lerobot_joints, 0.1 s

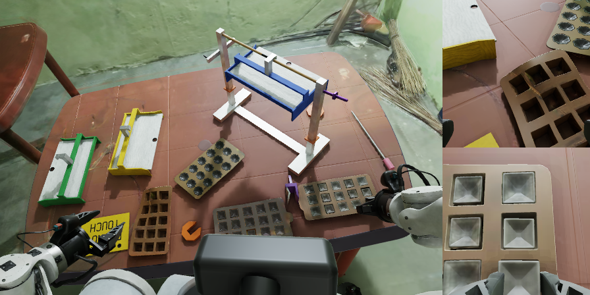R joints -138 37 89 -126 117 -7 -25, 355 -271 39, 49 10 -86, 19 -98 0, 23. L joints 131 -75 -151 -121 -9 30 -71, 248 415 125, 75 -29 -59, -36 -93 1, 82. Camera -4 -11 851, 54 17 -82, 9 -99 -14
{"right_j1.pos": -137.6, "right_j2.pos": 37.0, "right_j3.pos": 89.3, "right_j4.pos": -125.9, "right_j5.pos": 117.5, "right_j6.pos": -7.2, "right_j7.pos": -24.8, "right_grip.pos": 27, "left_j1.pos": 131.2, "left_j2.pos": -74.9, "left_j3.pos": -150.7, "left_j4.pos": -121.2, "left_j5.pos": -9.0, "left_j6.pos": 29.7, "left_j7.pos": -70.8, "left_grip.pos": 100}

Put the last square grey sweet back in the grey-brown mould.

{"right_j1.pos": -139.0, "right_j2.pos": 37.0, "right_j3.pos": 89.9, "right_j4.pos": -125.2, "right_j5.pos": 117.2, "right_j6.pos": -7.8, "right_j7.pos": -24.9, "right_grip.pos": 0, "left_j1.pos": 131.2, "left_j2.pos": -74.9, "left_j3.pos": -150.7, "left_j4.pos": -121.2, "left_j5.pos": -9.0, "left_j6.pos": 29.7, "left_j7.pos": -70.8, "left_grip.pos": 100}
